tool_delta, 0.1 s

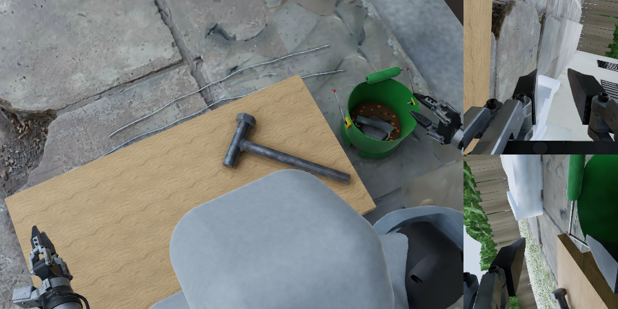R 437 1238 614, -62 28 73, 11 95 -28, 59. L -381 1122 272, -43 32 85, -30 -93 20, 28. Camera 1481, 0 93 37, 100 0 0

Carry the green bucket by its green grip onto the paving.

done
